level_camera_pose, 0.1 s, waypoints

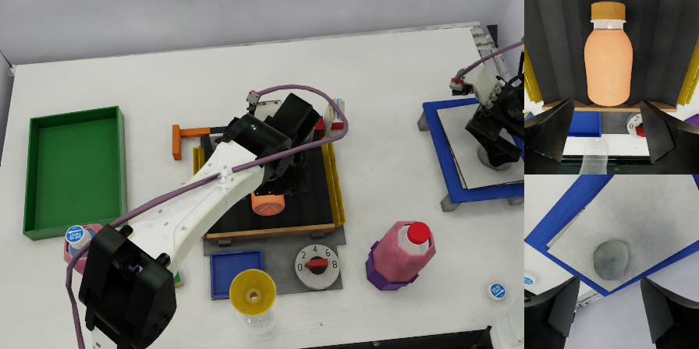R 429 755 425, -15 98 10, 57 0 82, 76. L -5 774 346, -5 93 36, 100 1 9, 83. Camera 888, -2 90 44, 100 2 0
R607689356485598510557500582076 L499694337495593536600501509083

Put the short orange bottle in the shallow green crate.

R607689356486599509557501582076 L498695337496593537600501510082
